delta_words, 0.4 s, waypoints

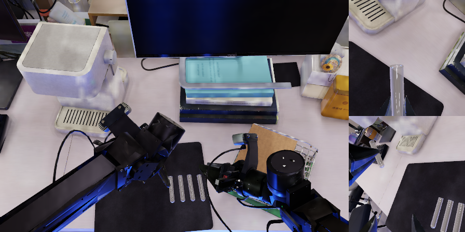R 48 687 310, -80 33 50, 56 72 41, 31. L -107 685 385, -20 71 68, 77 -32 56, 10. Camera 866, -3 84 55, 100 4 0

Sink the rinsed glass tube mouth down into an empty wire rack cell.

R left 42 up 1 away 9 tipnear 2 cw 10 tipleft 12 open 1 L right 15 down 4 near 16 tipnear 13 ccw 7 tipright 5 close 5
